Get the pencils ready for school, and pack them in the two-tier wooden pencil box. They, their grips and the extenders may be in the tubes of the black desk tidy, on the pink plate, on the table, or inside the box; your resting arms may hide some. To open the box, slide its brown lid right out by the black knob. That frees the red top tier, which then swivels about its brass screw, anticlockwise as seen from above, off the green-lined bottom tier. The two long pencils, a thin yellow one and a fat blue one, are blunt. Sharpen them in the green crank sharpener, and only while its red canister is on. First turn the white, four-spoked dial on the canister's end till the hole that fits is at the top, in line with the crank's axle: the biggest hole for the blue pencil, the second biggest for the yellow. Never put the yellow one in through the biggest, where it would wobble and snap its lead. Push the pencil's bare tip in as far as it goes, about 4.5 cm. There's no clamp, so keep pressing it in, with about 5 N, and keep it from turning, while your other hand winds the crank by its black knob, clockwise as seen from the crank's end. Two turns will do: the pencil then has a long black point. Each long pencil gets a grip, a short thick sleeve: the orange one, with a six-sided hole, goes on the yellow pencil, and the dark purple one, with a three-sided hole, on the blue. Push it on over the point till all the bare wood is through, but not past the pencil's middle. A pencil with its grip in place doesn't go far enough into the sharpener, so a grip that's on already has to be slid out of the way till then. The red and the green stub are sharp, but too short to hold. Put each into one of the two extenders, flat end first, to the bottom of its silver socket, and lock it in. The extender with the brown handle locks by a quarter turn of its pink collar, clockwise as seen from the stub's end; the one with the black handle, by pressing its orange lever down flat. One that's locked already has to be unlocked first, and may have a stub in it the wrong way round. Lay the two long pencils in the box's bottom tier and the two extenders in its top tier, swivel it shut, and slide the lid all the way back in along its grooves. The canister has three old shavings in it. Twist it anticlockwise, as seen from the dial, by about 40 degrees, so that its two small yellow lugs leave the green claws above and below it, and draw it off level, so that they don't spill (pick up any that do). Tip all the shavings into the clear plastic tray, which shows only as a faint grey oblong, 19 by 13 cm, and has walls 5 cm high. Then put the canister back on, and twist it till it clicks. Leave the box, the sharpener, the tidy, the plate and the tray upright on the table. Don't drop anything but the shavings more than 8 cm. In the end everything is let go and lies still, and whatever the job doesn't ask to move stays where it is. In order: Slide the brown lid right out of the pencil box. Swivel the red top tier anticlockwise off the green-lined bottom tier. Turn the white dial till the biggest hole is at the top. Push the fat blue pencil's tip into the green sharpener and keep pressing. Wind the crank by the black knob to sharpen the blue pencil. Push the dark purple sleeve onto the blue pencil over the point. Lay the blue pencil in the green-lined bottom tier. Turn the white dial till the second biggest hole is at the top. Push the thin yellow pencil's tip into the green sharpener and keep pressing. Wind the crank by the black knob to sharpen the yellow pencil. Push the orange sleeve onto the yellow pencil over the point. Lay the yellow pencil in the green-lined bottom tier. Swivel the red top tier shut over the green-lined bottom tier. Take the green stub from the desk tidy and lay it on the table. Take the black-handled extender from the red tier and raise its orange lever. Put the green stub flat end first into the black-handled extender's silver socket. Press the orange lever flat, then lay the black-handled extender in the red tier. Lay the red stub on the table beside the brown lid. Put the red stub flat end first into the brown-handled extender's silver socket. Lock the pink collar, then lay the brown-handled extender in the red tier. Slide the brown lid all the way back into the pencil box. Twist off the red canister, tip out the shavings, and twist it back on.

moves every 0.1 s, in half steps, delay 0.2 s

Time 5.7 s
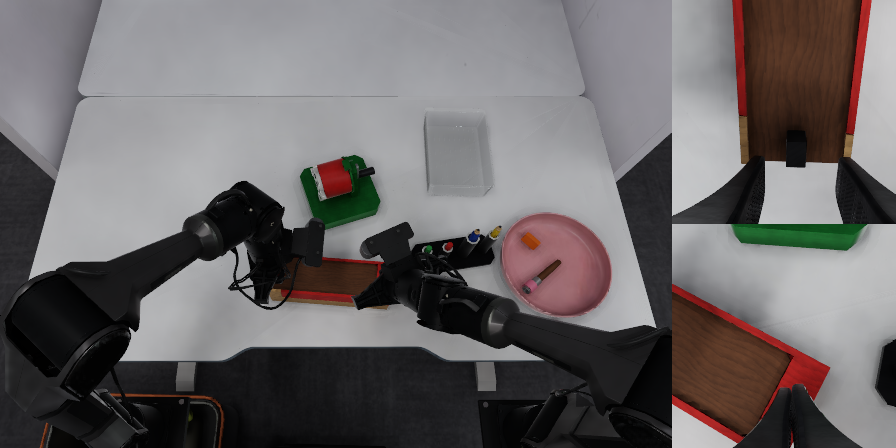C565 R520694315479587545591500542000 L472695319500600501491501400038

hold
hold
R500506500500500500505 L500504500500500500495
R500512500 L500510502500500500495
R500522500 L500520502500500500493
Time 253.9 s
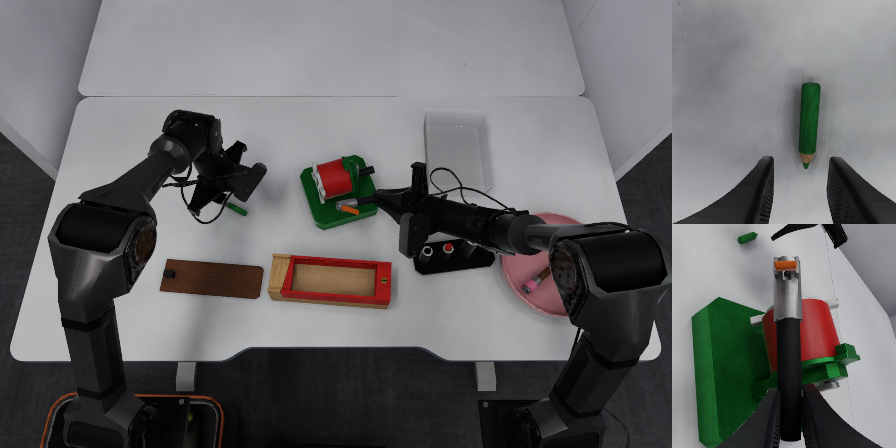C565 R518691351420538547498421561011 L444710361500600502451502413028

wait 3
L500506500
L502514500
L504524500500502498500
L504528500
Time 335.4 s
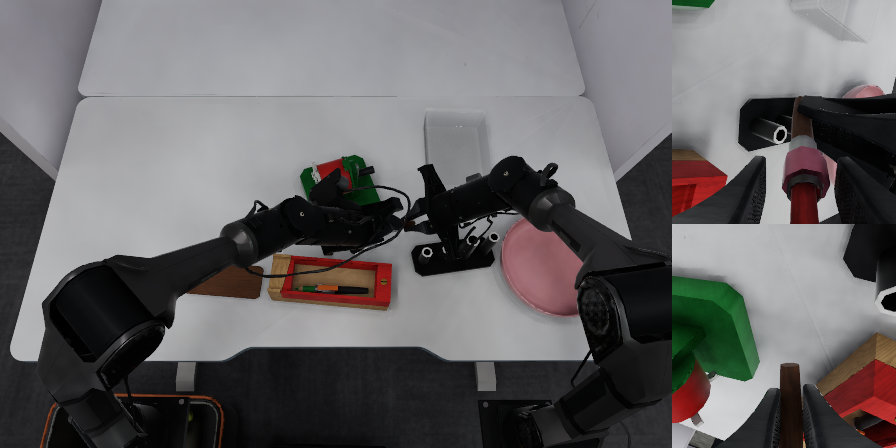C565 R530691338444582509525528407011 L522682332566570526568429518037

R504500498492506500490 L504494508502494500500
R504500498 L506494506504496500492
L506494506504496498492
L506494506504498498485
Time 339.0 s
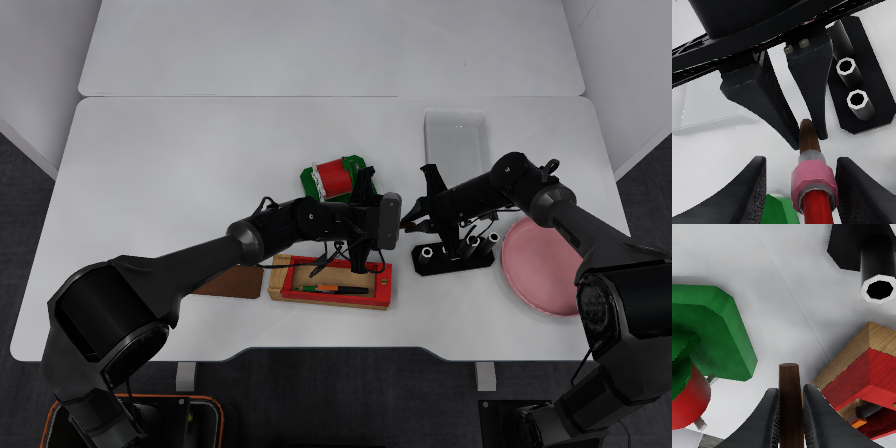C565 R530690337444582506522522405012 L524681335565569532491549413037

R504500506 L498506492
R504500506 L498506492
R504500506 L498504494
R502500506 L498502496
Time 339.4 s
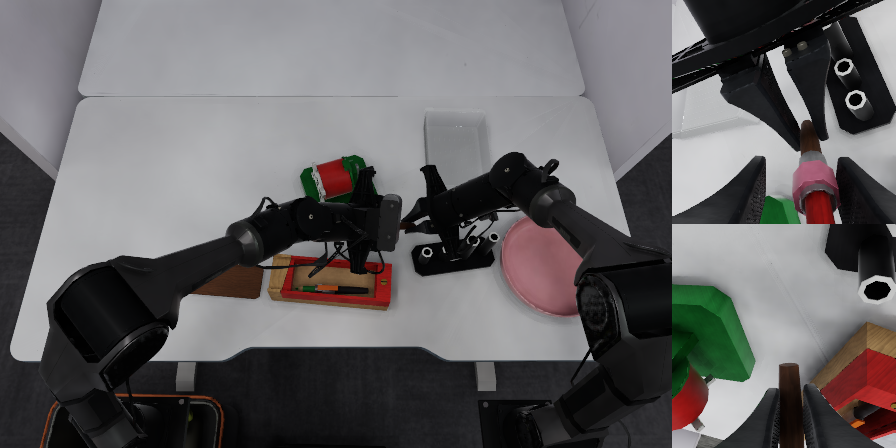C565 R531691337444583506522522405012 L523681334565569532491549413037

R502500504
hold
hold
hold
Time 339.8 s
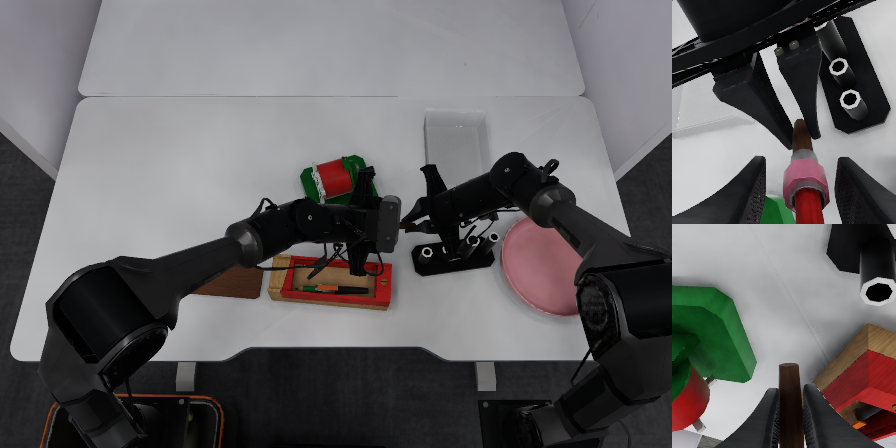C565 R531691337444583507522523405012 L523681334566569531491548413037

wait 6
L492494498
L486486497
L470472491
L457460486
R496498500502496500490 L445450483
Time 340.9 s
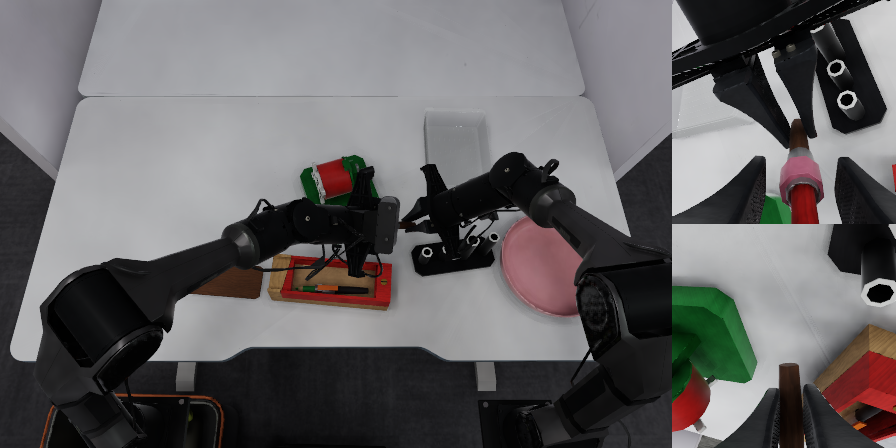C565 R531691338444583507522523405012 L522679332566569531491548413037

R494498498504492500490 L439446481500496502500
R494498498504492500490 L449456484
R490496496506486500490 L449456484
R486494495508480500490 L445454483500494502500
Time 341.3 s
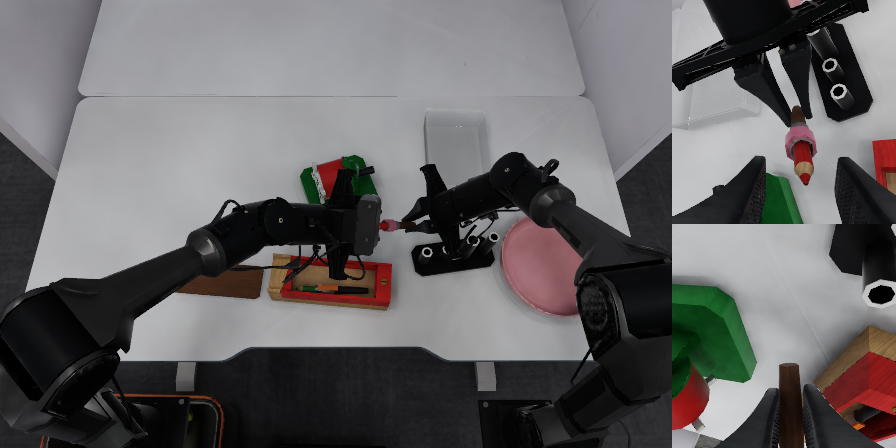C565 R531691338444583507524524406012 L513670328566568531492548413037

R482492493508476498490 L439450479500494502500
R478490491510472498490 L437446479500492502500
R478488491512470497490 L437444479500492502500
R476488491512468497490 L437446479500492502500
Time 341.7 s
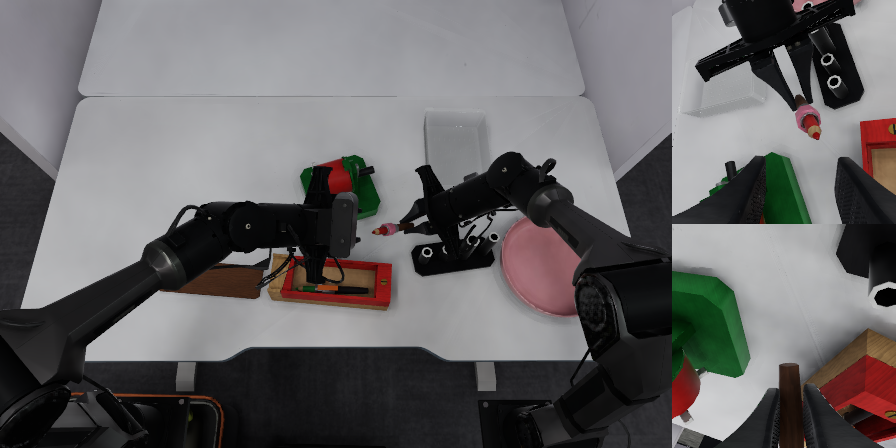C565 R529690337445583505533528410012 L505660324565568533494548413037

R482488493508476500490 L455464488500494502500
R482490493508476500490 L455466486500494502500
R482490493510474500490 L449460484498494502500
R478488493512470497490 L441448481498492502500
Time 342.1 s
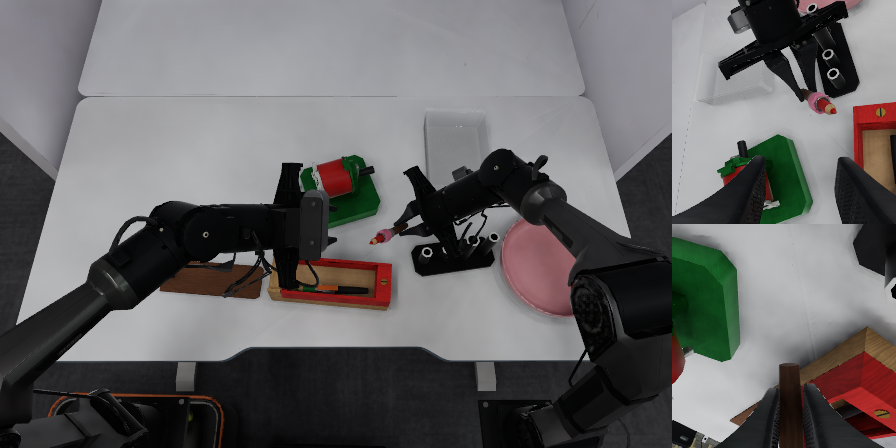C565 R527689335445583502545532417012 L497652321564568535496548412037

R482488495508476498490 L455462488500494502500
R480490493508474498490 L457458490502494502500
R480490491510472498490 L451450488502494502500
R478490491512470499490 L449446486502494500500
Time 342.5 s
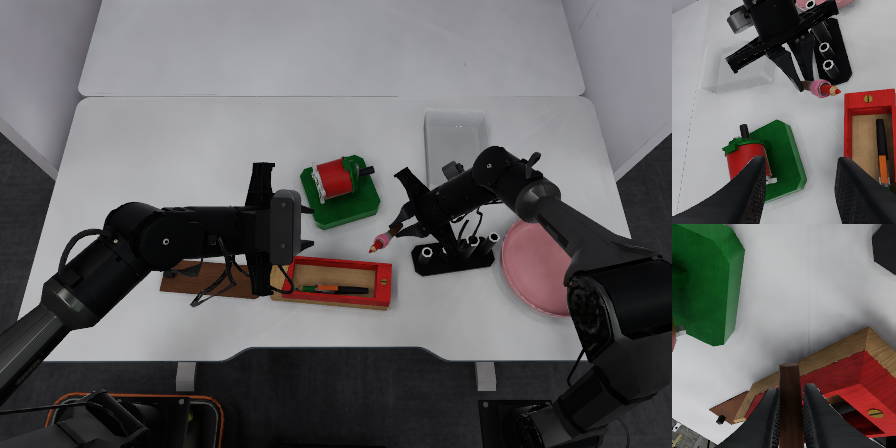C565 R525689335446584499556535425012 L489645317563569535498547412037

R475488489514464497490 L455450488502494500500
R471486489516458497490 L464460492502494500500
R469486487518454497490 L478474499
R469488487518454497490 L488486505
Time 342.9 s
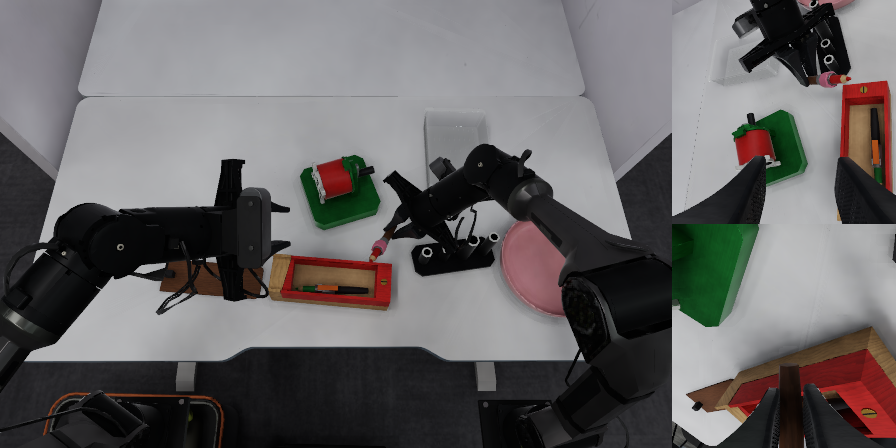C565 R521688333448585496569539439012 L481637313562569537500547412037

R469490487518454495490 L494494508
R469490487518454495490 L494494510
R469490487520452495490 L496494510
R471492487520452497490 L496494510
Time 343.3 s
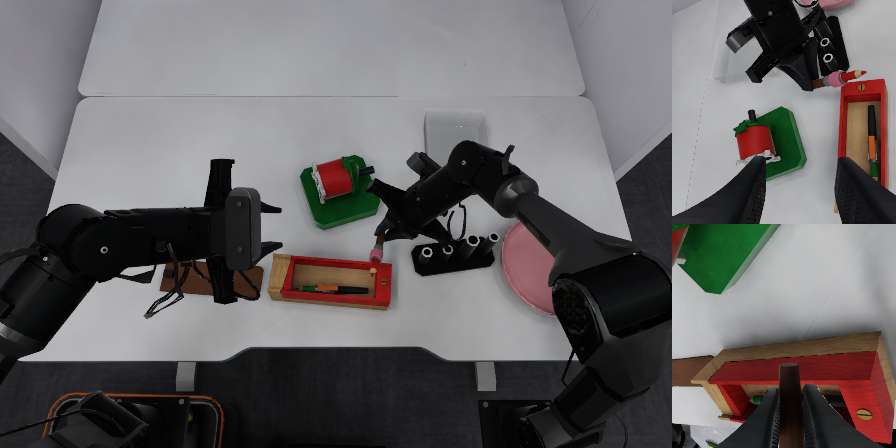C565 R517687331451587492582543462012 L480636313562569537500547412037

R471492487520452497490 L498496508
R471494487518454495490 L498498508
R469494487518454495490 L500498506
R469496487518454495490 L500498504
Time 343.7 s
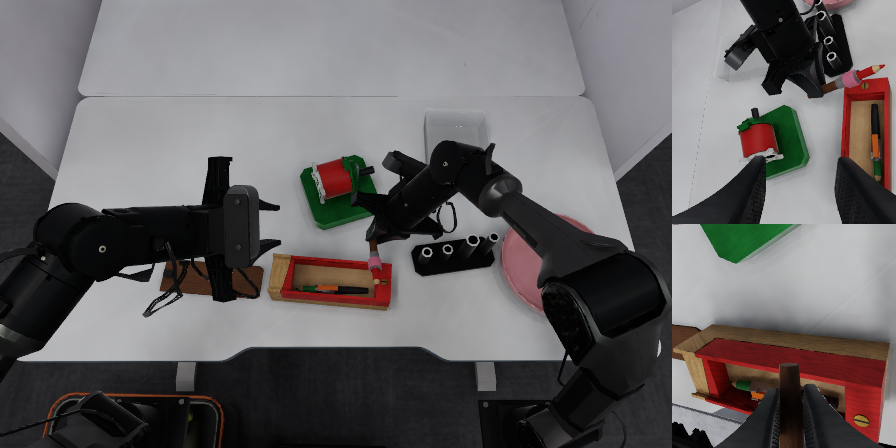C565 R513686329455589490589544489012 L480635314562569538501548412037

R469496487520454497490
R471496489520454497490
R471498489520454495490
R469500489520454495490
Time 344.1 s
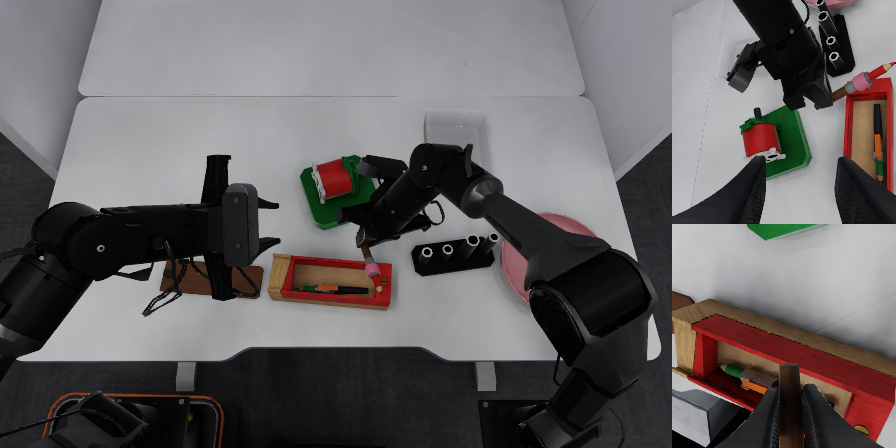C565 R509687327460591488590541516012 L480635314562568539501548412037

R469500489520452495490
R469500489518452497490
R471502489520454497490
R471504489520454495490
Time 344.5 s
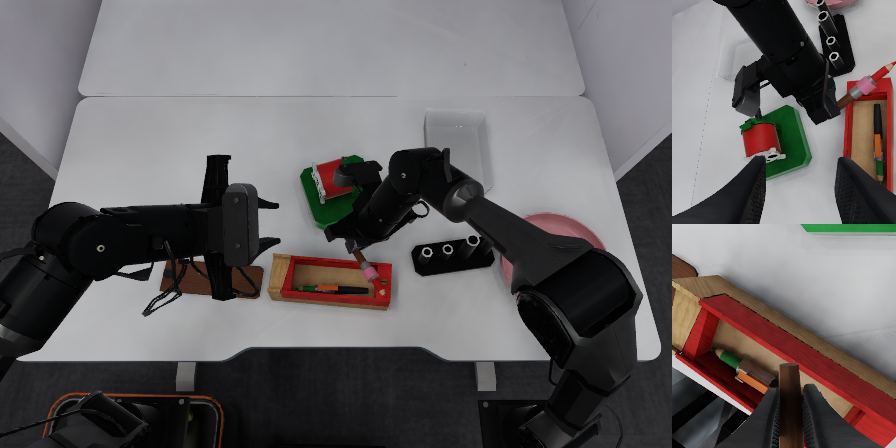C565 R505688325466593488583536542012 L480635314562568539501548412037

R470504491520454495490
R470504491520454497490
R470504493520454497490
R468506494522454497490
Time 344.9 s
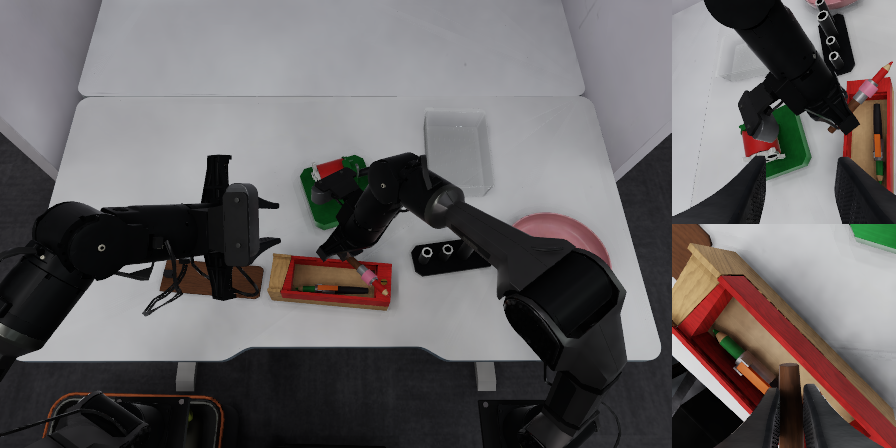C565 R501690322471595488570529565012 L480635314562569539501548412037

R466506496522454499490
R466506496522456499490
R466506498522456499490
R466506498524456499490
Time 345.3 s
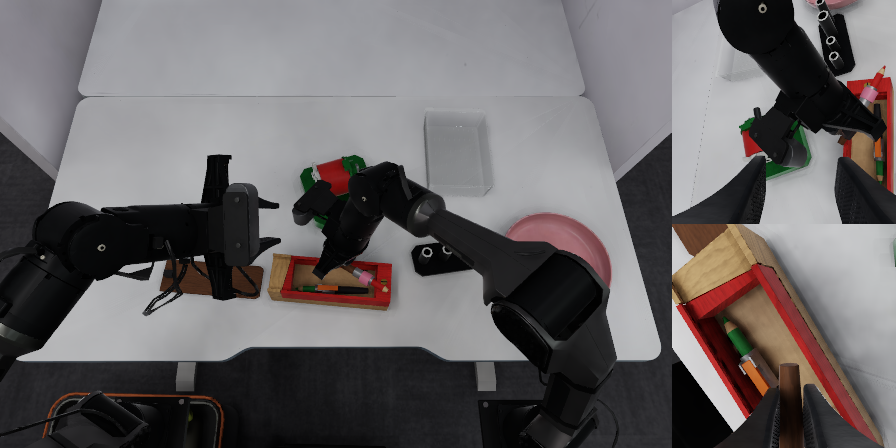C565 R497692320476597491552521583012 L480635314562569539501548412037

R466506498522456499490
R468506498520460499490
R472504499516468499490
R474500501516474499490
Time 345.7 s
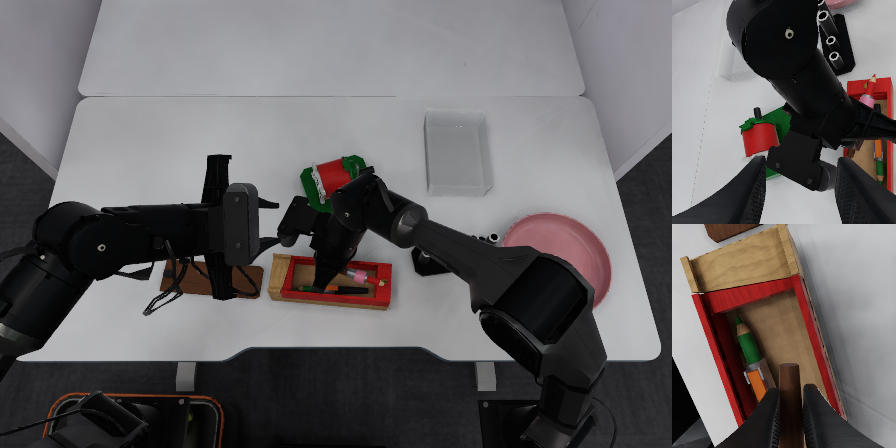C565 R493695318479598495530512595012 L480635314562569539501548412037

R476500501514476499490
R476500501514474501490
R478498503512480501490
R480496503510484502490
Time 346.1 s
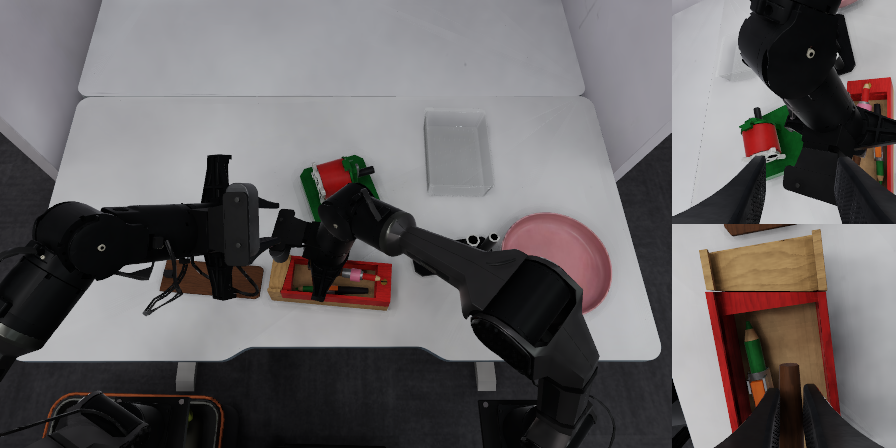C565 R491696318481598498517506598012 L480635314562569539501548412037

R482496501510486502490
R484494503508490502490
R486494503506494502490
R488494503
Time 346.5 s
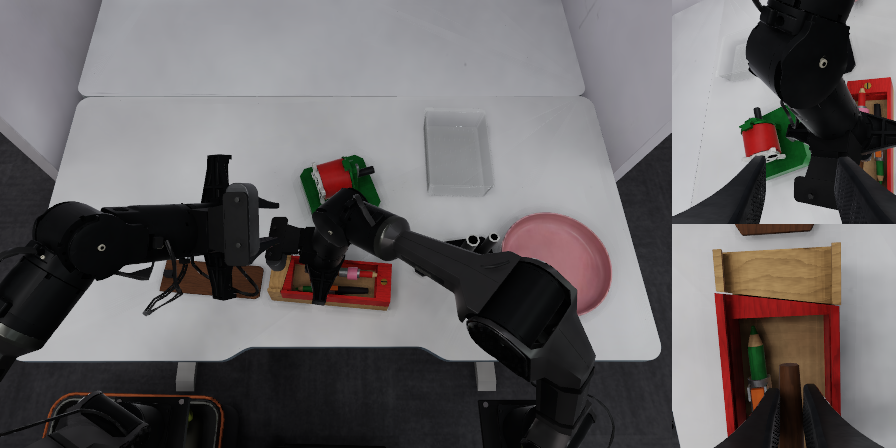C565 R490697317481598500509502600012 L480635314562569539501548412037

R488494505
R488494505
R488492505
R492492502
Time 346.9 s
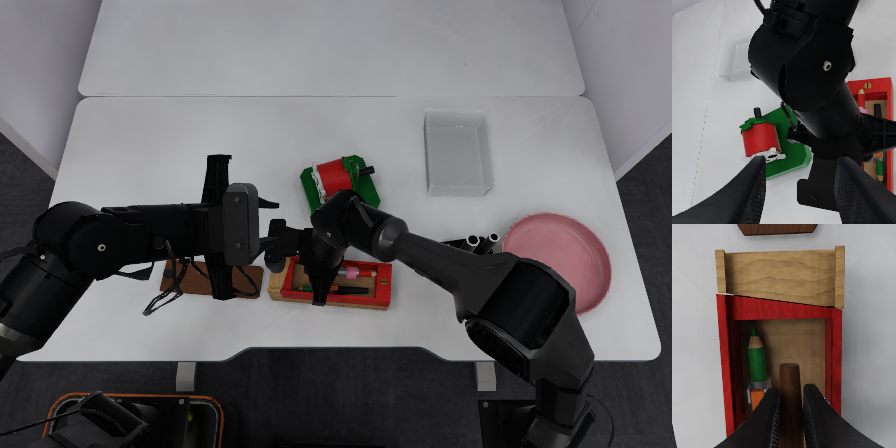C565 R490697318482598500508501600012 L480635314562569539501548412037

R494496502
R496496502
hold
hold
